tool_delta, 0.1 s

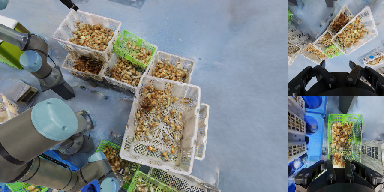R -147 1044 -109, 0 100 0, 39 0 92, 37. L -376 576 776, 39 89 23, -46 -2 89, 88. Camera 1290, 0 92 38, 100 0 0

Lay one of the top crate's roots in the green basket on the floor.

R513506556500500504463
